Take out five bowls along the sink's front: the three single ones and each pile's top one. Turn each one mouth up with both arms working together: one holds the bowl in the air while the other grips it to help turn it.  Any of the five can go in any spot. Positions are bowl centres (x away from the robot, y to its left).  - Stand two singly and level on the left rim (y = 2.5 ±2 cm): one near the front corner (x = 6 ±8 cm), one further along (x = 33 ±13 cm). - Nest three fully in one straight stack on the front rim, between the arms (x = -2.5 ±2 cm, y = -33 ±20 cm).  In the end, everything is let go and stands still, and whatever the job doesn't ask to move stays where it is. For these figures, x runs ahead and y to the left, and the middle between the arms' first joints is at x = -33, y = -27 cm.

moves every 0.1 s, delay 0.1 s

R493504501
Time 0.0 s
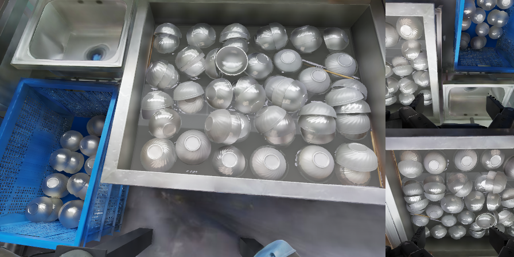C571 R591584276504588546400500508087 L393583292503588548400499508088

R486509502
R466520506499500500500
R453529509498499500500
R438537511496498500500
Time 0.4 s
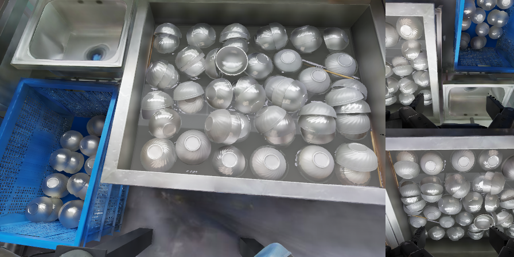C571 R583589277504589546400501508087 L393583292503588548400499508088

R435541511494498500500
R432543511492497500500
R432544511490497500500
R433544511490496500500
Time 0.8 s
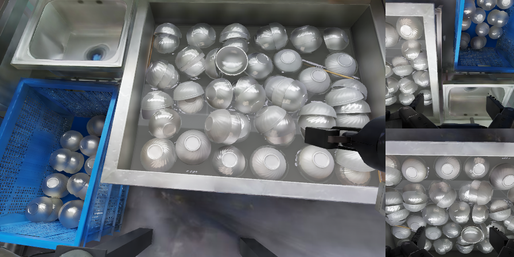C571 R559604281503592539400501505087 L393583292503588548400499508088

R433545511489496501500
R433545511490496501500
R433545511489496500500
R433545511490496500500
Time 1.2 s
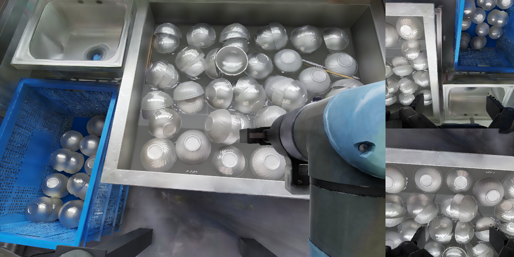C571 R535620284501597526400501500087 L393583292503588548400499508088

R434545511490496500500
R435546511490497500500
R435546511490497500500
R436548511490497500500
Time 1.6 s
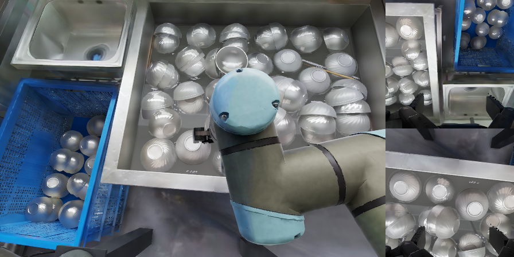C571 R508639288501599511400501495087 L393583292503588548400499508088

R436549511491496501500
R437550511492497500500
R438551510494498500500
R439553510497499500500
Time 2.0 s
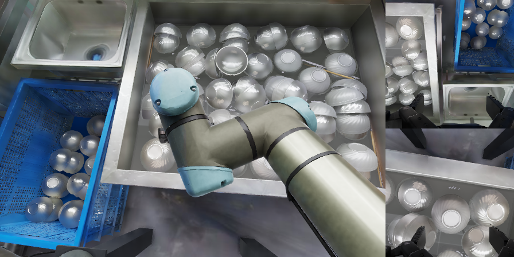C571 R488655292500600502400500491087 L393583292503588548400499508088

R441555510
R444558509
R446560509
R456558507
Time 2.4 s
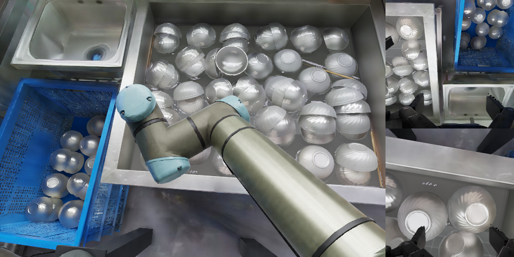C571 R466675295500600500400500490087 L393583292503588548400499508088

R464554505
R479540502
R487528501
R495512501
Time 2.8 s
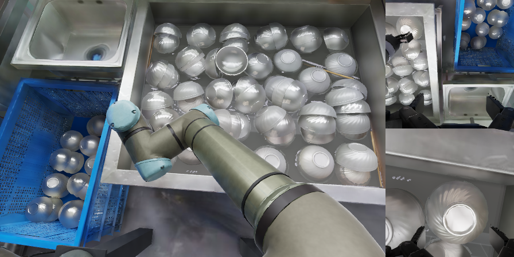C571 R455693296500600500400500490087 L393583292503588548400499508088

R497505501
hold
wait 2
R498507499
R497513498
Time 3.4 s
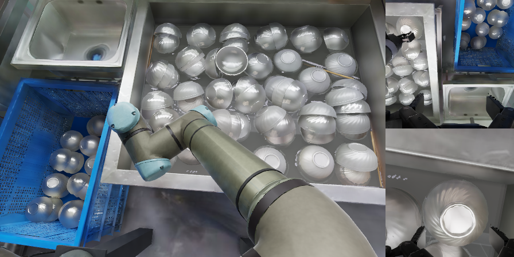C571 R454695297500600500400500490087 L393583292503588548400499508088

R496520498
R497523497
R498521498
R500516498
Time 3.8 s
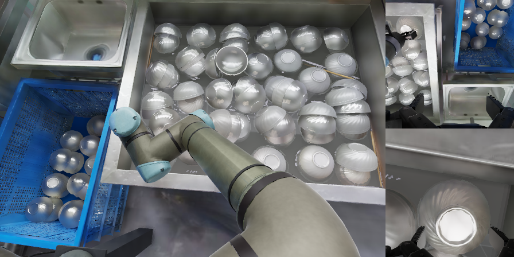C571 R453702296500600500400500490087 L393583292503588548400499508088

R500508500
R500504500
R500500500499500500460
R500499500499500500460
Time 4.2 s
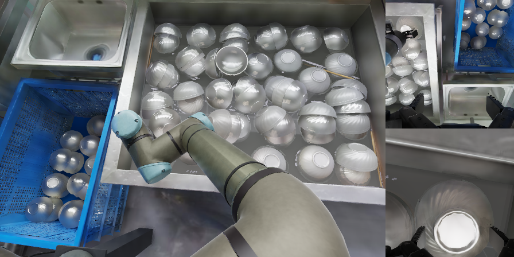C571 R453705296500600500400500490087 L393583292503588548400499508088

R500497500500500500460
R501497501501500500460
R501497501501500500460
R500498500500500500460
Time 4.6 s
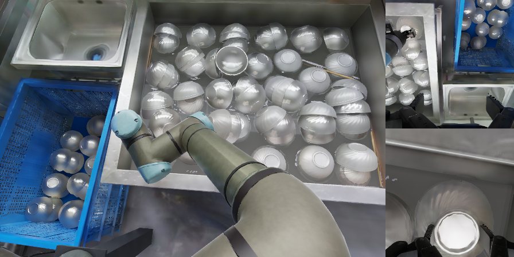C571 R453705296500600500400500490064 L393583292503588548400499508088

R500498500500500500460
hold
R500498501
hold
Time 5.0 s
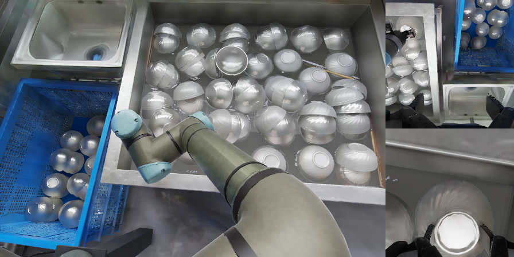C571 R453705296500600500400500490064 L393583292503588548400499508088

hold
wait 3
R500493501 L505503501
R500486501 L511506502
R500467502 L526515504499500496500
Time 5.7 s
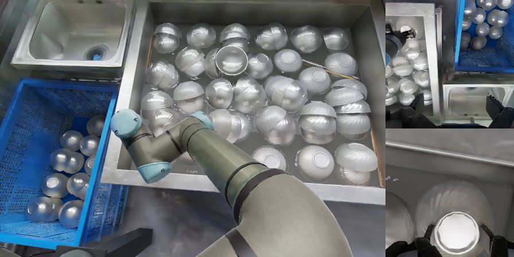C571 R453703296500600500400500490064 L394584292503588548400499508088

R501453503 L536521505499500493500
R504433505499499505490 L548529506497500485500
R508425506498499509490 L552531507496500479500
R516429508495497522490 L553531507495499473500
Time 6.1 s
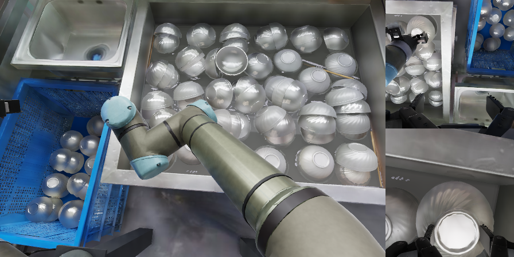C571 R453685297497600499401497489064 L408591294514588546401511508088

R522441508493496531490 L551529507495499471500
R529453510492495538490 L549527507495499470500
R530457511492495538490 L549527508494500470500
R535465513492494538490 L549526508494500470500
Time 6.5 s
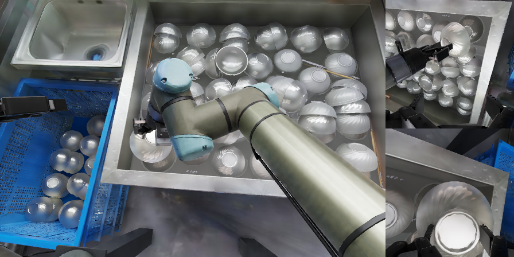C571 R462663300460591489410459487064 L427602297545579541412547506088

R537467515492494539490 L549526508494499470500
R541474516492494539490 L549526507495499470500
R543478517491495539490 L549526508494499470500
R546484519491495539490 L549525508494500470500
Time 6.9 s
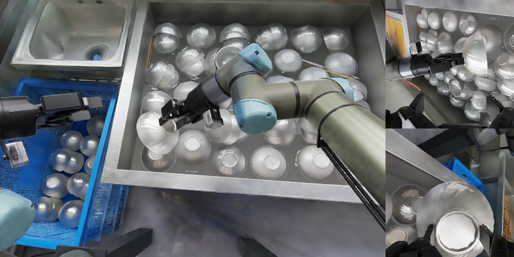C571 R475652305423560476441420488064 L445611300572559538436577501088

R543488519492495536490 L550524509494500470500
R530493514495497525490 L531516505496500481500
R533492515496498520490 L534517507496500483500
R540491516496498519490 L541517509497500482500
